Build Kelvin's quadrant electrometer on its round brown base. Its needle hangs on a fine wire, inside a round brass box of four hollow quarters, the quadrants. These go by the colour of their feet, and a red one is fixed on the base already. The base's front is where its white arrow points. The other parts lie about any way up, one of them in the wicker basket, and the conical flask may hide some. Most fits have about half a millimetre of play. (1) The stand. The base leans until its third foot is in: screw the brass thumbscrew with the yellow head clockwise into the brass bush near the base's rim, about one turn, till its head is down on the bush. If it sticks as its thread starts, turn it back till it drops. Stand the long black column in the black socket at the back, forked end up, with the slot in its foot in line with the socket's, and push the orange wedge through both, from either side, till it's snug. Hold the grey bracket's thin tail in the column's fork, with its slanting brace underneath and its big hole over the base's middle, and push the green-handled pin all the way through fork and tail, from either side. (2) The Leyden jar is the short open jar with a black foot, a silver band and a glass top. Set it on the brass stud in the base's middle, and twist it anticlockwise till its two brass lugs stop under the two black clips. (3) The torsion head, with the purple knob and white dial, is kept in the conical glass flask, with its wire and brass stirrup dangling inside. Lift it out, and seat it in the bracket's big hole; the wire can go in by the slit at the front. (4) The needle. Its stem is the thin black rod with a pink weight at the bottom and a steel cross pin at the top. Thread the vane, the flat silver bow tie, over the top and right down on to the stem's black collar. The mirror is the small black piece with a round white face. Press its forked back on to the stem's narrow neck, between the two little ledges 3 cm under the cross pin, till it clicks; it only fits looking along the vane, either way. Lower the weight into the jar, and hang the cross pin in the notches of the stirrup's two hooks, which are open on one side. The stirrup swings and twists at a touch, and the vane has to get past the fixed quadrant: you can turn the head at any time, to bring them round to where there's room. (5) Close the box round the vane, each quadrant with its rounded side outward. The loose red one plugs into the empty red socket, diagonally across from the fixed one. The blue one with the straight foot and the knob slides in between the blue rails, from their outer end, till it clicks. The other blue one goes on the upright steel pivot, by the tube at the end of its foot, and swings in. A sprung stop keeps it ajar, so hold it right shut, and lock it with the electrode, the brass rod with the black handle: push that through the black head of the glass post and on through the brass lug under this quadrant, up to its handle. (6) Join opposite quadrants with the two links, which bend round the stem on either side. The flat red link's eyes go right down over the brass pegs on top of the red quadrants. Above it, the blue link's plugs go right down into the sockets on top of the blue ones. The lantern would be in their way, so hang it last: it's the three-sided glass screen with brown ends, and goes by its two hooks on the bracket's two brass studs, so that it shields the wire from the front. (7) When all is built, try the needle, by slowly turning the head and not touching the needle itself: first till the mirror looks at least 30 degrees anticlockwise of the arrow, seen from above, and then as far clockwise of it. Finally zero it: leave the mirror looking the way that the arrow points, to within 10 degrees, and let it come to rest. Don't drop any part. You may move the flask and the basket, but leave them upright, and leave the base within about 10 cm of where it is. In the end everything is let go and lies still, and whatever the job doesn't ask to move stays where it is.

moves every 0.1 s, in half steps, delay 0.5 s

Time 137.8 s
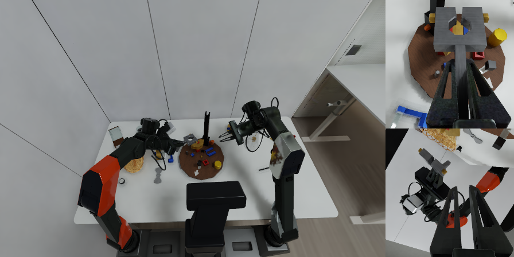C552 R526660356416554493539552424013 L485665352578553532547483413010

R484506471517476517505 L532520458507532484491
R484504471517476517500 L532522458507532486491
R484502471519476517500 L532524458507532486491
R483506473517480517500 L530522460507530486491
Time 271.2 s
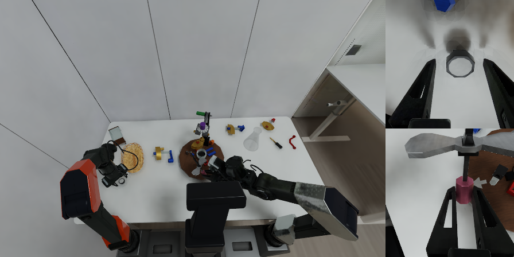C552 R505671319424554537548508587016 L404705322500600500565500576048

L500500500500500500475
L500500500500500500475
hold
hold
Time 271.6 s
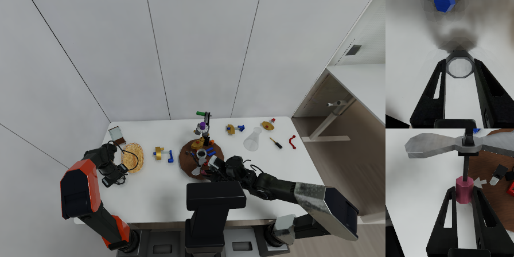C552 R505671319424554537548508587016 L404705322500600500565500576026

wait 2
L500484500
L500468500
L498458502
L498456502
L500472502
L500488502
L500496500
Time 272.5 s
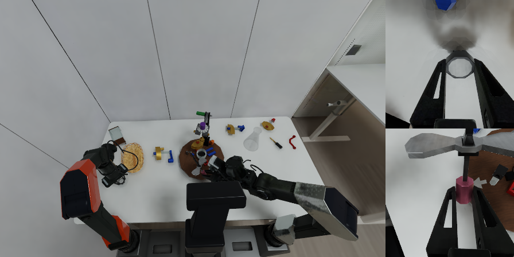C552 R505671319424554537548508587016 L405705322500600499565500576026

L500496500
L500496500
hold
hold
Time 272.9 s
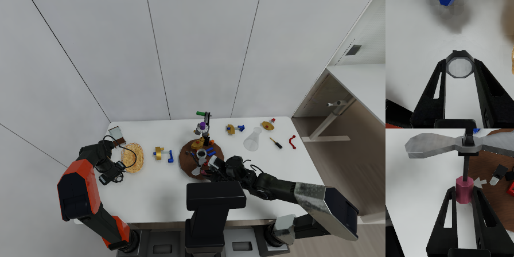C552 R505671319424554537548508587016 L404698322500600500564500577026

hold
R513524511 L524490499510510507490
R525548523498498498490 L546482501519520513490
R536564532 L562476501525528515490
R538562538 L560478501525528513490
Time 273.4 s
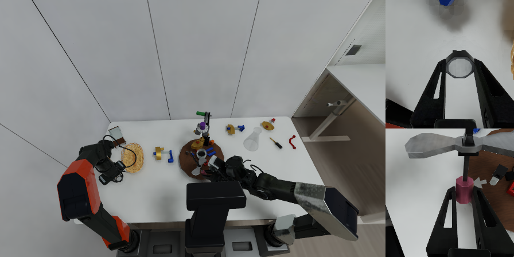C552 R505671319424554537548508587016 L404698322500600500564500577026

R527540526 L562480501525526511490
R513520515 L560478501527526512490
R502504506 L562478501527526512490
L564476502528526510490
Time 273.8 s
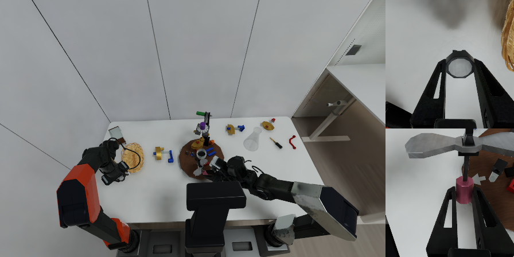C552 R507674320423553535547509588016 L408696322496600506568499573026

L566478502528526508490
L566476502530526506490
L568478500530526504490
L568476500530524502490
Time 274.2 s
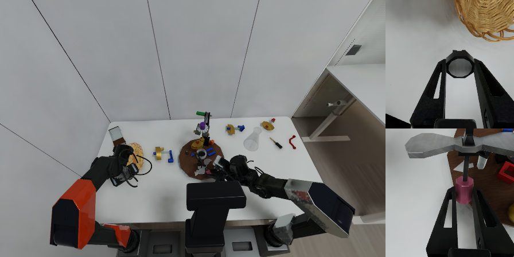C552 R511682325425555536548509587016 L420691323488596527581494558026

L568478500530524502490
L570476500530524500490
L570476498530524498490
L570476498530524496490
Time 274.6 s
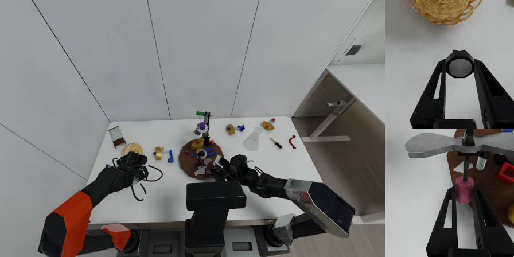C552 R511682325425555536548509587016 L432686324488588547590490542026

L572476498530522494490
L572476498531522492490
L574478496529522490490
L572478496529520490490
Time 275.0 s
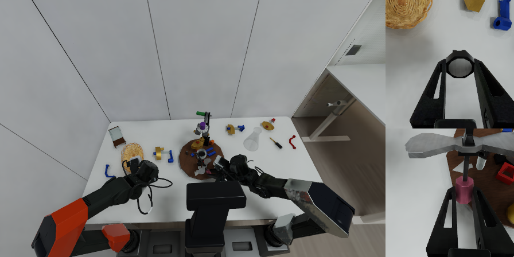C552 R511682325425555536548509587016 L445681325495575566595484525026

L572478498529520488490
L574480498527520485490
L572480498525518483490
L574480496523518481490
